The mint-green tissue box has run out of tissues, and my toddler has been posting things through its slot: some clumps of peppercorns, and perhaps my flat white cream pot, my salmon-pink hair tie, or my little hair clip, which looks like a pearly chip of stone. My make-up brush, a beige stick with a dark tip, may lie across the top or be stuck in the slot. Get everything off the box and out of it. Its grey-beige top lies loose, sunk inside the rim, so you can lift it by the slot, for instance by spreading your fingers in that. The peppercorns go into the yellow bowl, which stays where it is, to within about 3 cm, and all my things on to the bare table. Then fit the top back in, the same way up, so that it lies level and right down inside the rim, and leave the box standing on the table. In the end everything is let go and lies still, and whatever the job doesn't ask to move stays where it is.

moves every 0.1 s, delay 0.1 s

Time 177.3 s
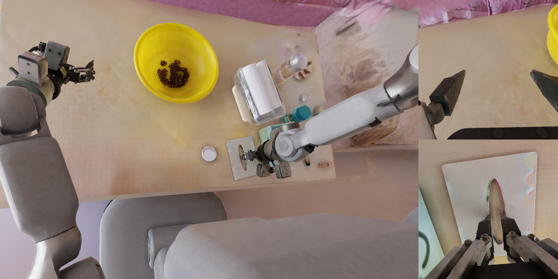C567 R611712283499600501402499479014e636550305 L464679351519560578597498478088e482636208

R500500500
hold
R500499500
hold
hold
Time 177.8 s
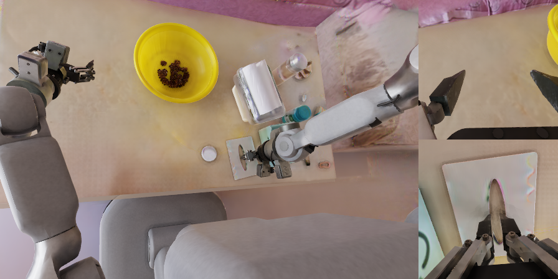C567 R611712283499600501402499479014e636550305 L464679351519560578597498478088e482636208

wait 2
R498500500
R497499500
R497500500
R496500501
R497501501
R498502501
R498502500
R498502500
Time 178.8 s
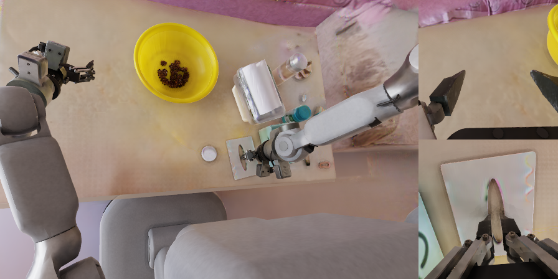C567 R610712283499600501402499479014e636550305 L464679351519560578597498478088e482636208

R498502500
R499503500
R498503500
R498502500
